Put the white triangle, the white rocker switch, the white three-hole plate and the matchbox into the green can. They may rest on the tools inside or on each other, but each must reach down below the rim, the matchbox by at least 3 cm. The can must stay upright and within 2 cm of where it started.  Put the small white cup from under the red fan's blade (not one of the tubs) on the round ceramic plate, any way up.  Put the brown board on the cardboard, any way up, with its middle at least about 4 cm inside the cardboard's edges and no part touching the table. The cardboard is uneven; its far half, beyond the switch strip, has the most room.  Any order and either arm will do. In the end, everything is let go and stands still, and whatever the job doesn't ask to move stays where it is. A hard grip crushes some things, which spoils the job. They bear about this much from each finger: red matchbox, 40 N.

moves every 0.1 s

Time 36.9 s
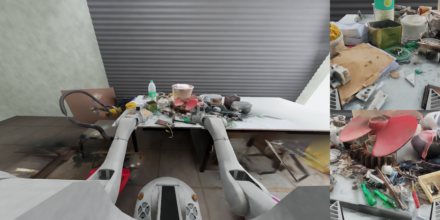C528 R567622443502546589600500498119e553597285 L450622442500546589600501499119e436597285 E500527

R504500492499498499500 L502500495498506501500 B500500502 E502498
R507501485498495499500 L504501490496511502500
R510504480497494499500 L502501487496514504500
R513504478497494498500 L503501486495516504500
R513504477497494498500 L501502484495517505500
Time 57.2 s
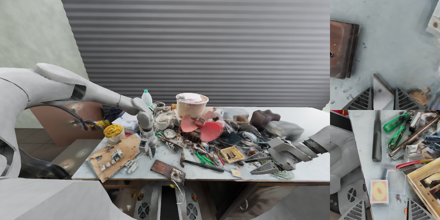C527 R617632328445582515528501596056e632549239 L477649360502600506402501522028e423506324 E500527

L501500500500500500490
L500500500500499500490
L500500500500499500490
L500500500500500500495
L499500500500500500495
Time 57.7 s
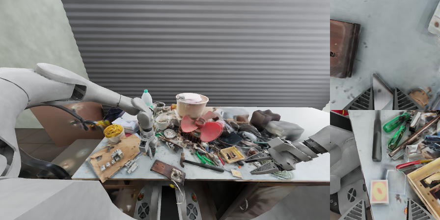C527 R617632328445582515528501596056e632549239 L477649360502600506402501521027e423506324 E500527

L499483501500500500495
L498465503500500500505
L495456520
L491456536e502484497
L487458544e508489500
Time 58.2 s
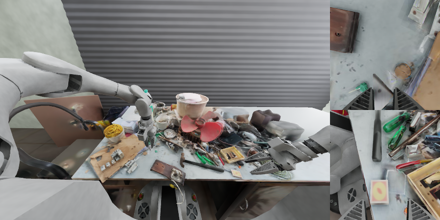C527 R617632328445582515528501596056e632549239 L474632369502600506402501521027e423499322 E500527

L486462542
L491471532
L496480520
L500490508
L502495503
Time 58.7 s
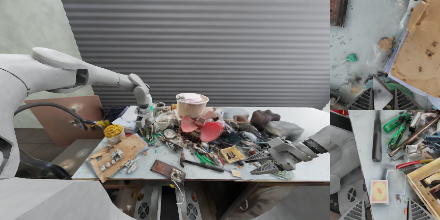C527 R617632328445582515528501596056e632549239 L470622381502600506402500521027e428497323 E500527

L503498500
L503498500
L503498500
L503498500
L502499500
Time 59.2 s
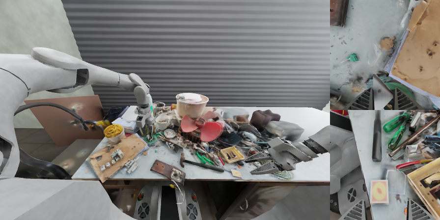C527 R617632328445582515528501596056e632549239 L471622381502600506402501521027e428497323 E500527

hold
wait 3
L496497509502495500500
L492495519504490501500
L485494529506486502500
L484494533506484502500
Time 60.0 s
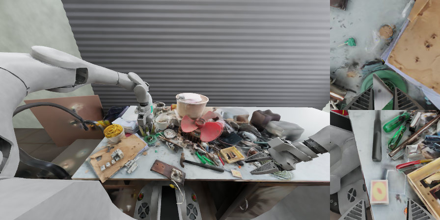C527 R617632328445582515528501596056e632549239 L468620389501599511400500508027e428496323 E500527

L484494534507483502500
L484495534507483502500
L484495533507483502500
L483496533507483502500
L483498532506483502500
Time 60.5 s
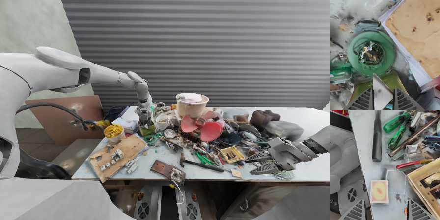C527 R617632328445582515528501596056e632549239 L462617406494597522402499478027e431497324 E500527

L483499532506483502500
L485500533506483503500
L485501532506483502500
L487511530506485502500
L486520527506485502500
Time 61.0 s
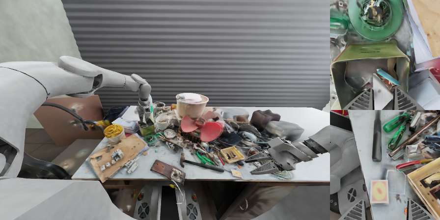C527 R617632328445582515528501596056e632549239 L455618422483594530412500452027e439502327 E500527

L490522522505488502500
L494523512503493501500
L497525505
L497522501e511513503
L497518500e510510502
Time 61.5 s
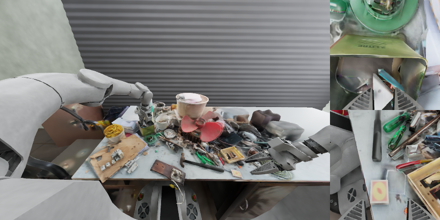C527 R617632328445582515528501596056e632549239 L453628427480593531417501445027e445511329 E500527

L499507501500499501514
L498502500500499500514
L498501499500500500510
L497501499
L499486497
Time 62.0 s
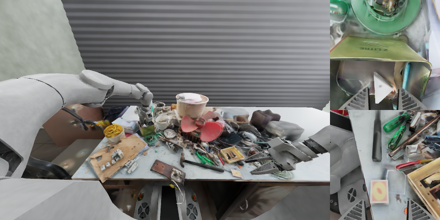C527 R617632328445582515528501596056e632549239 L454629426481593531417501445039e445510329 E500527

L500471495
L502458495
L503452494
L502462496
L500474499
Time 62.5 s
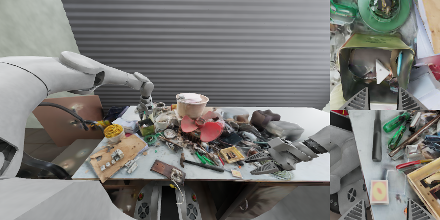C527 R617632328445582515528501596056e632549239 L455611423480593531417501445039e440499326 E500527

L499488499e503490498
L499496500e504495499
L501497502
hold
hold
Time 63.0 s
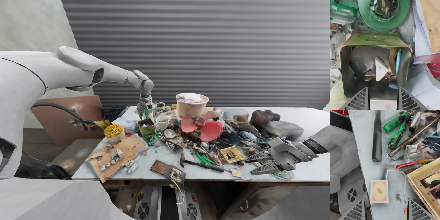C527 R617632328445582515528501596056e632549238 L455610423480593531417501445039e441497326 E500527

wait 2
R495506498
R490512496500499499500
R484523496
R480530498499499500500
R483525499
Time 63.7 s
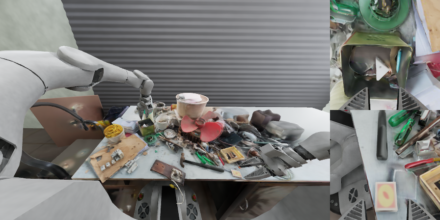C527 R611642326446583514528502596056e631549237 L455609423480593531417501444039e441497326 E500527

R485514505
R486514505
R489511505
R491507505e497511501
R494503504501499500495e497512499
